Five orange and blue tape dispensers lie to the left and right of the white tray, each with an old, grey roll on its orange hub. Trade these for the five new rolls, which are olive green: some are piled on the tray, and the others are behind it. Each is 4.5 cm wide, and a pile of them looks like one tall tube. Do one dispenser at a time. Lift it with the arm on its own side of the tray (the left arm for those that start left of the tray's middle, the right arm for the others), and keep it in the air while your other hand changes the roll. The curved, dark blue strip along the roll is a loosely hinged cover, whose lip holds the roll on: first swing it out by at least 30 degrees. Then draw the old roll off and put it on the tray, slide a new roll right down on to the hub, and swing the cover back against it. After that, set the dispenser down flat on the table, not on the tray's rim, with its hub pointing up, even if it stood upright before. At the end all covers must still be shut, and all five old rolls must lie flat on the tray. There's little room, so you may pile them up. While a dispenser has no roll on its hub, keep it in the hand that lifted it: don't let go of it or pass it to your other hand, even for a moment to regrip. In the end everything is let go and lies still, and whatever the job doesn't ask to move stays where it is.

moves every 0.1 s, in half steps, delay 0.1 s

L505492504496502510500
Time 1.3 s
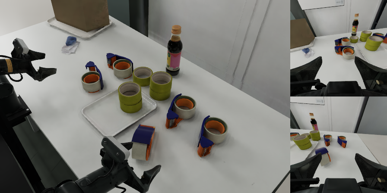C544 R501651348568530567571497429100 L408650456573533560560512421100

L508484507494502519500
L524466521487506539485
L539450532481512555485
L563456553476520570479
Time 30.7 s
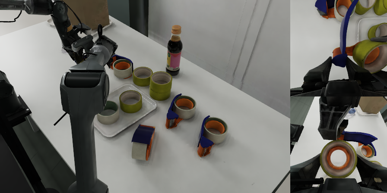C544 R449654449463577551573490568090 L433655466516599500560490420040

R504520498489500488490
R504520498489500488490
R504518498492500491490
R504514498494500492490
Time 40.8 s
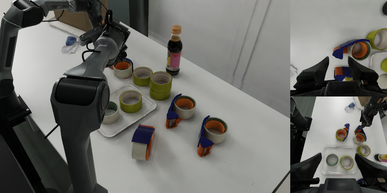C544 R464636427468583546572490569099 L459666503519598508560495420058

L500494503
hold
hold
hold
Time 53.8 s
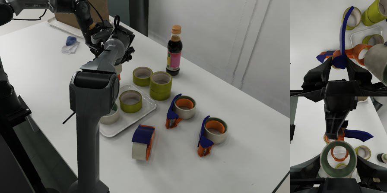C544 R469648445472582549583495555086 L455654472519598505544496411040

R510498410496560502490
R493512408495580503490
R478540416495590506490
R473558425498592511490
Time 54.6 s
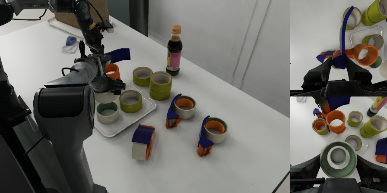C544 R466655420505585552599501488086 L455654472519598505544496411040

R500498506
R500498506
R502500504
hold
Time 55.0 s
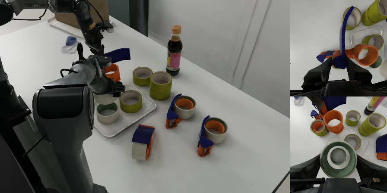C544 R466656419508584554598502482086 L455654472519598505544496411040

hold
hold
hold
hold
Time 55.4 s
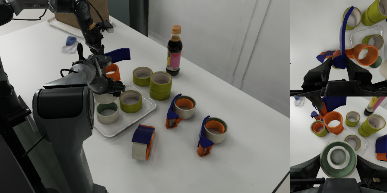C544 R466656420508584554598502482086 L455654472519598505544496411040

R500512500
R498524499
R498540499
R497550500
R497552500498500499490
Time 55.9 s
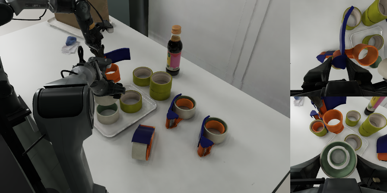C544 R466659419508583555598502482086 L455654472519598505544496411040

R497538500
R497530500
R497526500
R497528500
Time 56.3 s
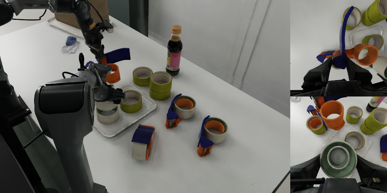C544 R466664419509583555598501482086 L455654472519598505544496411040

R498528499
R500528500
R500520500
R500520500
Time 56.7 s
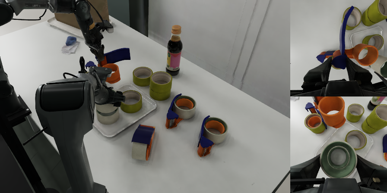C544 R466667419509583555598502482086 L455654472519598505544496411040

R498520499
R500518497
R500514497
R500510500
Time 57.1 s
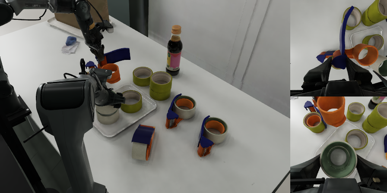C544 R466669419509583555598502482086 L455654472519598505544496411040

R500510500
R500510500497498497514
R500508500498498499515
R500506500498500499513
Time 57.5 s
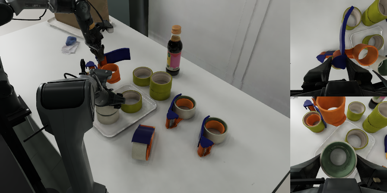C544 R466670419509583555598501483093 L455654472519598505544496411040

hold
hold
hold
hold
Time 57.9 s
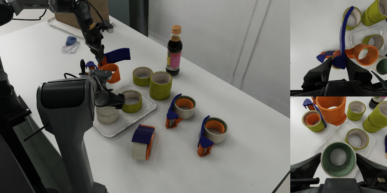C544 R466670419509583555598501483099 L455654472519598505544496411040

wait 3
R499492492
R498484487
R497462473
R496440462
R509426463494492498500
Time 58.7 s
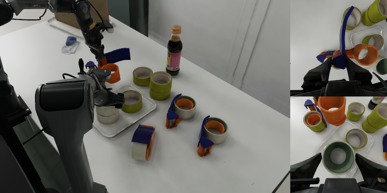C544 R465667418510583555599500483099 L455654472519598505544496411040

R524420470488482495500
R558426492481460486500
R587432510477442480500
R611458523480422477500
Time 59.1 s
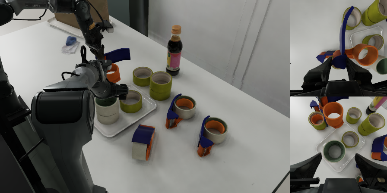C544 R469657414508586550600496492099 L455654472519598505544496411040

R621488529483410480500
R608530534491402489500
R595556541499400502500
R553574549508406518500
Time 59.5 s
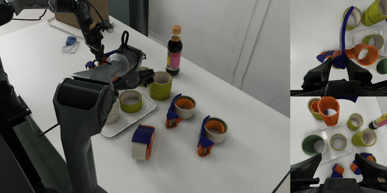C544 R491656420493591541589487544099 L455654472519598505544496411040

R520580553516414530500
R492560546518436531500
R480538535516454530500
R483510522511476521500
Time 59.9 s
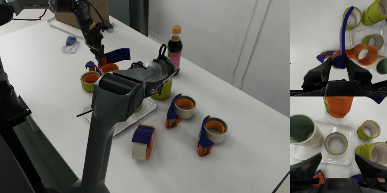C544 R496670427464586536563494577099 L455654472519598505544496411040

R489492512508490512500
R496486505506496505500
R499484504505498504500
R500486503505500504500
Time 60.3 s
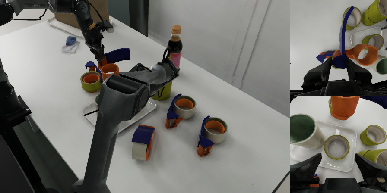C544 R494672429457583535558495581099 L455654472519598505544496411040

R500486503505500504500
R500488503
R500490500
R500494500
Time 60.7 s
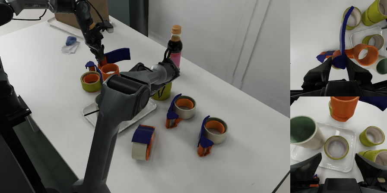C544 R494671429456582536558495581099 L455654472519598505544496411040

R500496500
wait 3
R492504503499500502500
R486512507496498505500
R472528513495498506500
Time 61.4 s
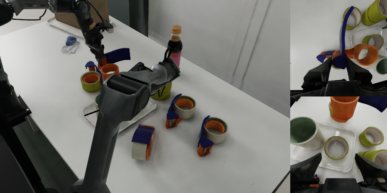C544 R494671429456582537558495581099 L455654472519598505544496411040

R459546520492496509500
R455558521493498508500
R456560523495500506500
R473542519
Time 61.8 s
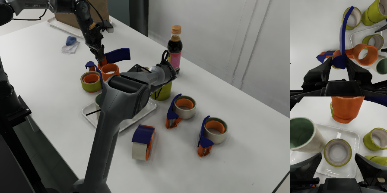C544 R490676432452581534556499583099 L455654472519598505544496411040

R482536514
R486532509
R492528506
R492524503
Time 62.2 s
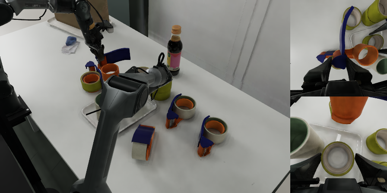C544 R487679433451580534557500582099 L455654472519598505544496411040

R493520502
R493518502
R494518500497500500460
R494518500497500500460
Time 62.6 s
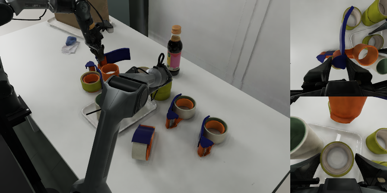C544 R487679434451580535557499582099 L455654472519598505544496411040

R494516500498500499460
R494516500498500499460
R494514498497500500460
R495498496
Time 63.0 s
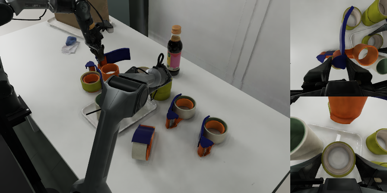C544 R487680434451580535557499582090 L455654472519598505544496411040

R497484495
R497470495
R498456496
R500458497
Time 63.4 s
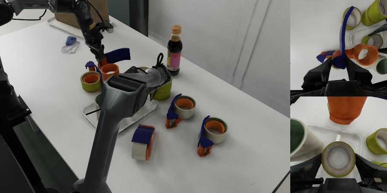C544 R486680434451580534558501581090 L455654472519598505544496411040

R501462498
R503464500
R504466501
R504466501
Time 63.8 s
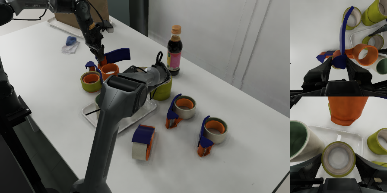C544 R486679434451581533558502581090 L455654472519598505544496411040

R504466501
R504472501
R502482501
R500494500
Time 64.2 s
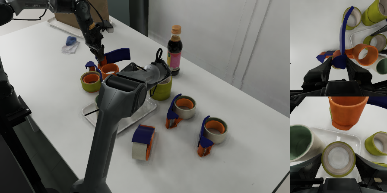C544 R486675434451581533557500582090 L455654472519598505544496411040

hold
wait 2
R514488491500500494490
R524474481502500489490
R538436472510506482490
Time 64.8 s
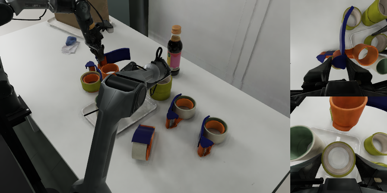C544 R486673434452581534556499583090 L455654472519598505544496411040

R550406464517510480490
R533380481528522490490
R511366499537530500490
R462392525534542522490
